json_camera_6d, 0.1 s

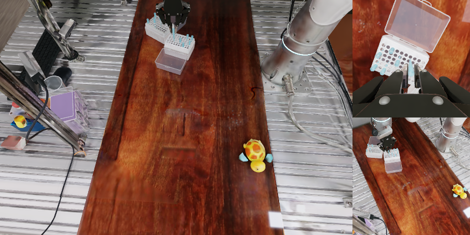R -12 -353 803, 0 45 89, -100 5 -2, 9. Camera 691, 0 -45 -89
{"arm": {"position": [-0.012, -0.353, 0.803], "rotation": [0.050, 0.893, -0.448, -0.999, 0.046, -0.018], "gripper": 0.009}}

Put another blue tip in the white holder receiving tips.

{"arm": {"position": [-0.016, -0.357, 0.803], "rotation": [0.020, 0.893, -0.450, -1.000, 0.020, -0.006], "gripper": 0.000}}
